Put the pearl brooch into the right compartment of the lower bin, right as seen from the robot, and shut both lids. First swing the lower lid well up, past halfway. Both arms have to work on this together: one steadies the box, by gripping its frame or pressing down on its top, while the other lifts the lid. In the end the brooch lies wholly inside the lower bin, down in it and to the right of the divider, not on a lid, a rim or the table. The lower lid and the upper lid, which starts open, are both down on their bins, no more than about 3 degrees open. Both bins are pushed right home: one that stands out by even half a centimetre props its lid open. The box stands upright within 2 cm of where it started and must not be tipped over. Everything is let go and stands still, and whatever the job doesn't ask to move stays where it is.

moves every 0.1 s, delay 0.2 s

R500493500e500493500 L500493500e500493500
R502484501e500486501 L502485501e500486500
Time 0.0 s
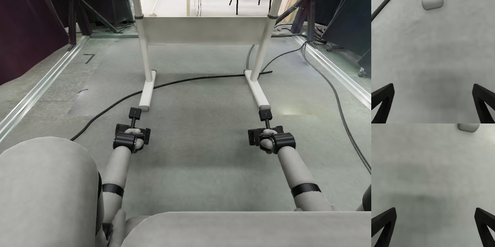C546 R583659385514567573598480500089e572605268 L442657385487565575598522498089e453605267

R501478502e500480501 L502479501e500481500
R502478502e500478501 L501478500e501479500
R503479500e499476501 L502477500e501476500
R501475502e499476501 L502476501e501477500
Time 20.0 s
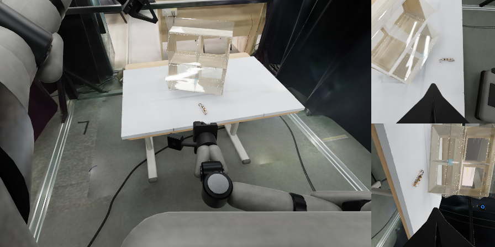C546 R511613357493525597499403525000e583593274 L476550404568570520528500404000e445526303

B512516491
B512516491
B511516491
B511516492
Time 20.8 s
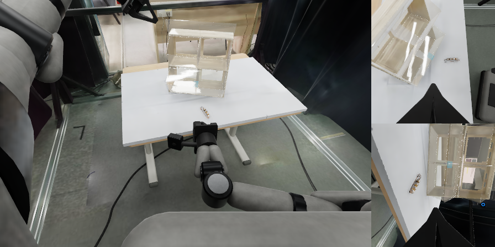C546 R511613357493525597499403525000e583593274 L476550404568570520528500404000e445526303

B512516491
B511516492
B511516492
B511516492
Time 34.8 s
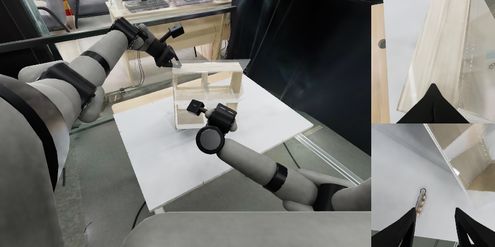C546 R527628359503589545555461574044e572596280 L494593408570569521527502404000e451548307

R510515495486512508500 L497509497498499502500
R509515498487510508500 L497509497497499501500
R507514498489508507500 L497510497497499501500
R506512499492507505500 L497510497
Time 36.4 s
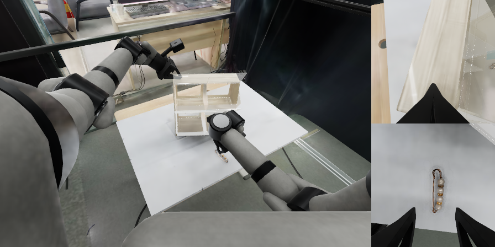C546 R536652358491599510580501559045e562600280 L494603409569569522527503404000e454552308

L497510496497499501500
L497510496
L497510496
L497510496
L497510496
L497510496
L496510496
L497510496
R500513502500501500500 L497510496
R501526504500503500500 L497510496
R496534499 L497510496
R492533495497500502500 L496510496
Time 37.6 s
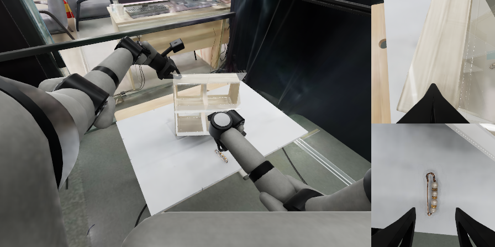C546 R537655361493599514582498557045e558602279 L494603409569569522527503404000e454552308

R494520498 L497510496
R496512500 L497510496
R497506499499499500495 L497510496
R498504498499499500495 L497510496
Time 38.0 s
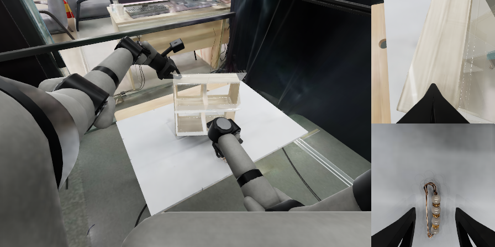C546 R536664361492599513583499556045e550605276 L494603409569569522527503404000e454552308

R499502498499499500490 L497510496
R500502498499499500490 L496510496
R500502498499499500490 L496510496
R500501498499499500490 L497510496
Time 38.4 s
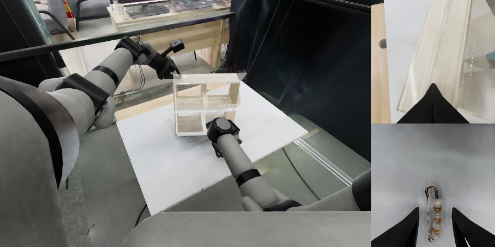C546 R535665361492599512583500556034e550605276 L494603409569569522527503404000e454552308

R500501499500499500490 L497510496
R500500499500500500490 L497510496
R500500498500500500490 L497510496
R500500499500500500492 L496510496497499501500
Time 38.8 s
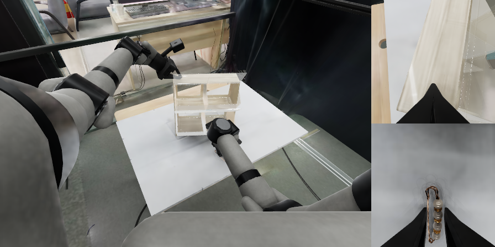C546 R535665360492599512582500557016e550605276 L494603409569569522527503404000e454552308

R501500499500500500492 L496510496
R500500499499500500495 L497510496
R500500499499500500495 L497510496
R500500499500500500495 L497510496
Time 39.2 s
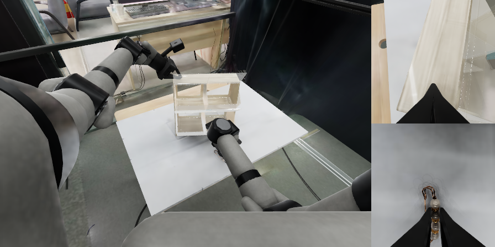C546 R535665360492599512582500557009e550605276 L494603409569569522527503404000e454552308

R501487498500500500505 L497510496
R502475496 L497510496
R505467499 L496510496
R509460506503500499500 L497510496
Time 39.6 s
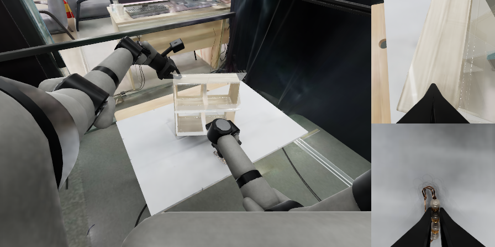C546 R534664358490599509582503557009e552605276 L494603409569569522527503404000e454552308

R507473506 L497510496
R507487506 L497510496
R504495503 L497510496
R503497502 L497510496
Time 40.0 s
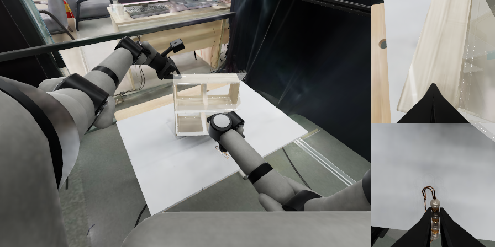C546 R535654358490599511582502558009e560602279 L494603409569569522527503404000e454552308

R503496502 L497510496
R501496502 L497510496
R502497502 L497510496
R501498501 L497510496
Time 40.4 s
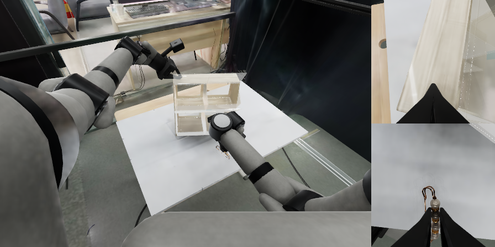C546 R536654358490599511582502557009e561601279 L494603409569569522527503404000e454552308

R500498501 L496510496497499501500
L497510496
R500498501 L497510496
R500498501 L497510496
R500498501 L497510496
R499498501 L497510496
L497510496
L497510496
R500498501 L497510496
L497510496
R500492499505494497500 L497510496
R499485498509488495500 L497510496
R499483496511485494500 L497510496
R501489492510485494500 L496510496
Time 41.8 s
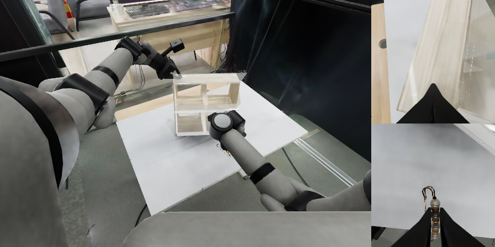C546 R535648360492598519577494563009e563602277 L494603409569569522527503404000e454552308

R501490493510485494500 L497510496
R499489494509485494500e518503482 L497510496
R499490496509486494500e517501483 L497510496
R499491498510485494500 L497510496
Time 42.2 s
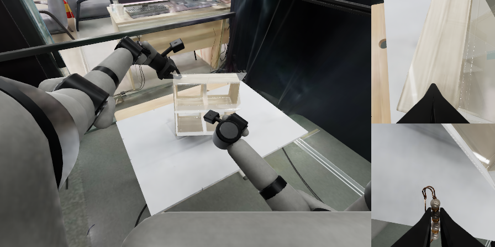C546 R536642359496594533562476575009e569605270 L494603409569569522527503404000e454552308

R499494500510485494500 L497510496
R499496501510485494500 L497510496
R499497504510485495500 L497510496
R500496507510486495500 L497510496
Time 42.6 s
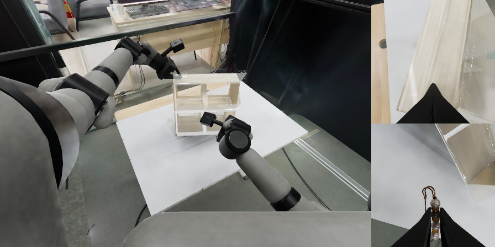C546 R534637361495588547542459581009e574606264 L494603409569569522527503404000e454552308

R500497508510486494500 L496510496
R498498509510485494500 L497510496
R499499510510486494500 L497510496
R499499510510486494500 L497510496
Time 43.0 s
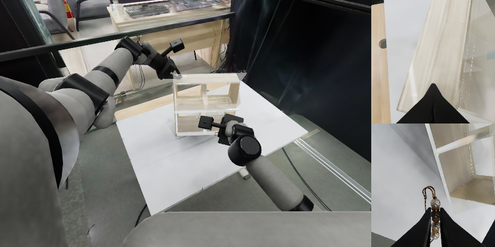C546 R533635365491580560521443580009e579605260 L494603409569569522527503404000e454552308

R498500510510486495500e517491499 L497510496
R500501511510487495500e516490502 L497510496
R501510518509491495500 L497510496
R501512527509495497500 L497510496
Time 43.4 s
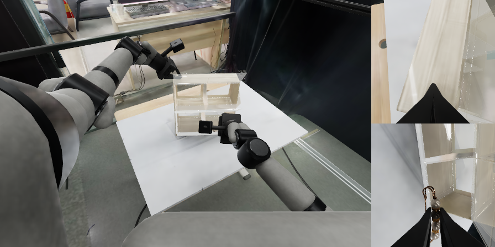C546 R532635369483571569501431572009e583604260 L494603409569569522527503404000e454552308

R499520528505498500500 L497510496
R496518529503499502500 L497510496
R496516526498500501500 L497510496
R495515522494500501500 L497510496
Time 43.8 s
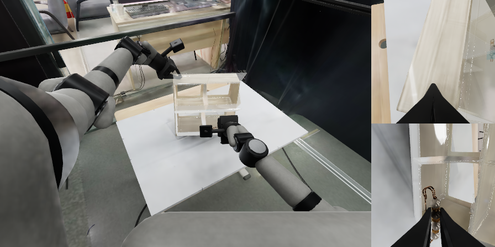C546 R533643380482565574496425566009e581603265 L494603409569569522527503404000e454552308

R495514515490500501500 L497510496
R497514509486500500500 L497510496
R498508495483499500500 L497510496
R498500485483499500500 L497510496
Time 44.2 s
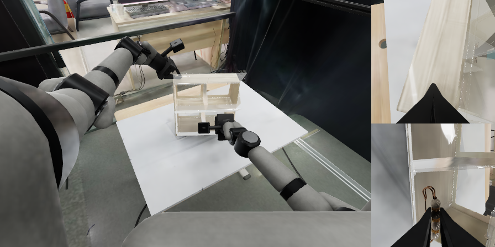C546 R532651386484575564496434575009e577601272 L494603409569569522527503404000e454552308

R500499476482500500500 L497510496
R504502473481501499500 L497510496
R502505467484500499500 L497510496
R501508464487499499500 L497510496
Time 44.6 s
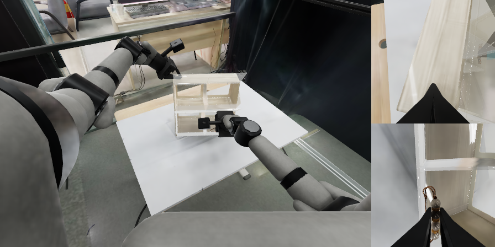C546 R533648381484587546496453588009e578599275 L494603409569569522527503404000e454552308

R502510461490499500500 L497510496
R501512459491500500500 L497510496
R501515482492500500500 L497510496
R499516508492499500500 L497510496
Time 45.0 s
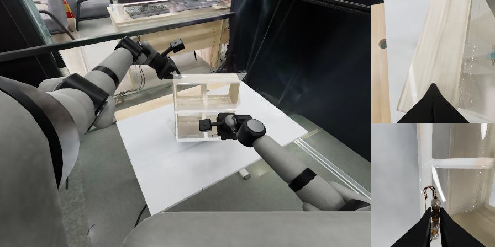C546 R533647370484591538495461592009e581598274 L494603409569569522527503404000e454552308

R498516521493500500500e485491526 L497510496
R495510521495500501500 L497510496
R494502517 L497510496
R493503512498499501500 L497510496
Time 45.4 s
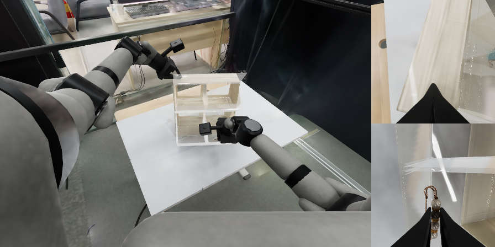C546 R534655374486595528495471596009e579597277 L494603409569569522527503404000e454552308

R496507510 L497510496
R497508509497500501500 L497510496
R496505508 L497510496
R496501506 L497510496
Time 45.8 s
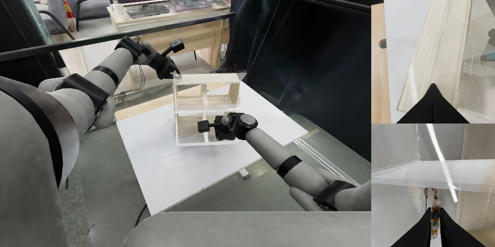C546 R533658378486596525494474596009e575595282 L494603409569569522527503404000e454552308

R496501504 L497510496
R497504503499500501500 L497510496
R498506503 L497510496
R497504504 L497510496
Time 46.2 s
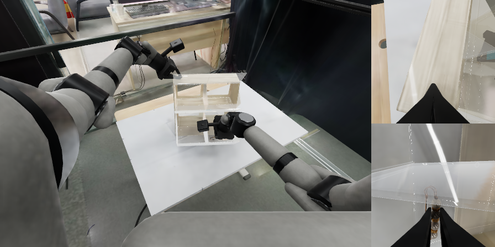C546 R533660379486596523494476597009e573594284 L494603409569569522527503404000e454552308

R497502503499500501500 L497510496
R497500502 L497510496
R498498501 L497510496
R498497501 L497510496
